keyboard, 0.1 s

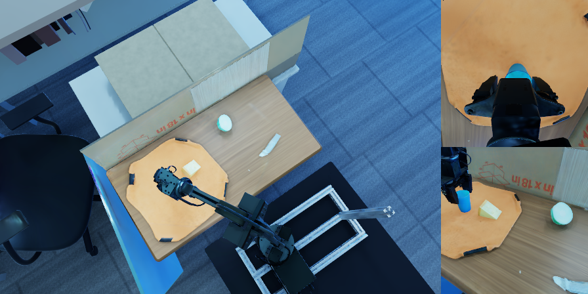R -144 901 122, 1 100 -1, -71 1 71, 55. Camera 960, 0 96 26, 100 0 0

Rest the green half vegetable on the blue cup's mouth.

> d5 r6 w8 k1 q2 l1
